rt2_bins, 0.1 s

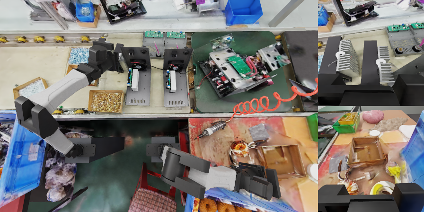R -89 -667 163, 1 -83 -55, -100 0 -1, 37. L 498 33 170, 76 -15 -63, -20 -98 -1, 37. Camera 82 -227 853, 23 0 -97, -1 -100 0

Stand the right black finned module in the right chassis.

0 128 128 128 128 128 128 128 128 129 130 128 128 128 255
